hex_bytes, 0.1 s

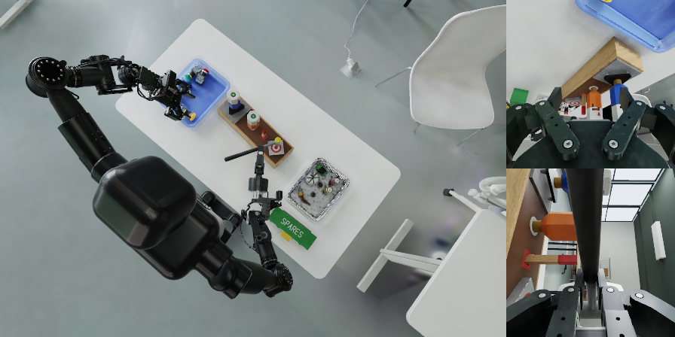R 33 1144 282, 8 0 100, 0 -100 0, 16. L -235 1109 439, 57 81 -9, 17 0 99, 78. Camera 1316, 0 98 18, 100 0 0

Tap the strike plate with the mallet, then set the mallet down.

73F7F47A4886833782FFF800800800800800800193
